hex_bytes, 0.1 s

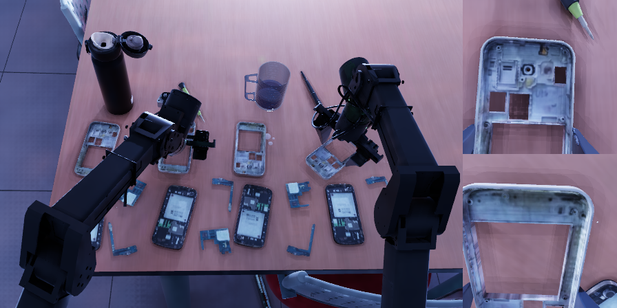R 285 827 511, -1 100 0, 65 1 -76, 68. L -68 837 523, 2 87 49, 100 1 -6, 68. Camera 868, 5 86 51, 100 -6 0

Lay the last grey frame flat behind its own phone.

81F7D582080281284FB1D7E87FF82E800800800B0C
